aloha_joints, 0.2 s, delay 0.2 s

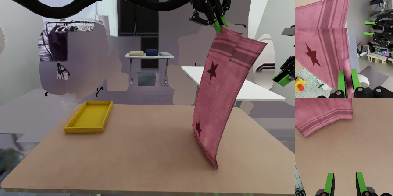R joints 22 -35 -32 -125 10 101 -75, 416 -446 344, 17 44 -88, 93 -36 0, 35. L joints -24 16 -30 -60 -17 104 -47, 419 -174 517, -1 -63 -77, -1 -77 63, 12. Camera -46 64 498, 89 -2 -45, -1 -100 2
[-0.411, 0.281, -0.518, -1.051, -0.294, 1.824, -0.820, 0.13, 0.392, -0.606, -0.566, -2.180, 0.168, 1.768, -1.308, 0.40]

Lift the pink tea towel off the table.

[-0.424, 0.277, -0.492, -1.042, -0.197, 1.688, -0.836, 0.00, 0.392, -0.606, -0.566, -2.180, 0.168, 1.768, -1.308, 0.41]
